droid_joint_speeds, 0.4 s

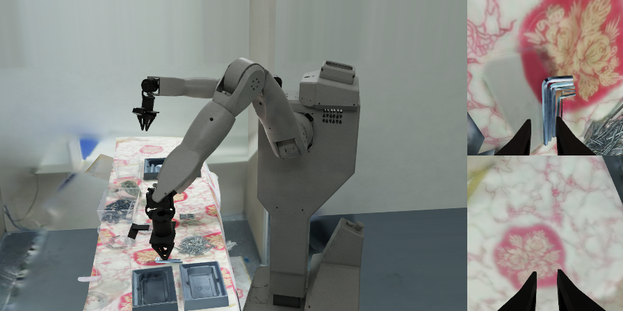R joints -96 -43 90 68 -13 -33 83, 752 -253 127, 12 19 -97, 98 -15 9, 18. L joints -16 141 -49 -96 116 33 41, 321 698 34, 4 -17 -98, 16 -97 18, 22. Torso joints -518. Base. Head 22 56. Camera -176 2013 866, 20 -92 -34, -98 -21 0

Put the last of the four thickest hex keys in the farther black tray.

[0.00, 0.00, 0.00, 0.00, 0.00, 0.00, 0.00, 0.80, -0.04, -0.01, 0.00, 0.02, 0.01, -0.02, 0.02, 0.74, 0.000, 0.000, 0.000, 0.000, 0.00, 0.00]
